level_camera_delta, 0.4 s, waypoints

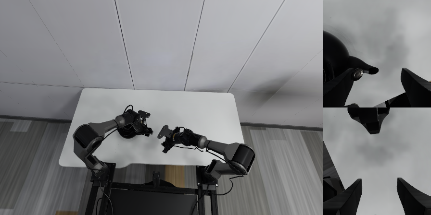R 37 950 324, -42 88 23, 49 1 87, 54. L -100 987 387, 16 99 0, 90 -14 -41, 75. Camera 1092, 1 87 50, 100 -2 0

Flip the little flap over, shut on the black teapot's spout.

R500500500500500500501 L528497489501501499499
